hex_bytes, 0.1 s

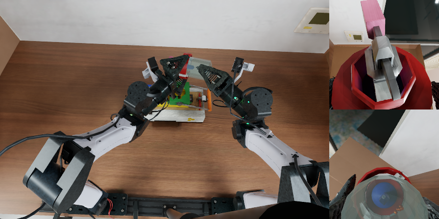R 133 520 399, -72 -18 67, 27 82 51, 63. L 74 524 411, 72 -18 67, -17 -98 -8, 89. Camera 836, 2 89 45, 100 -2 0

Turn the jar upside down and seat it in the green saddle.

8037FB80880C7FF7FBC038048027DC7FB805804002
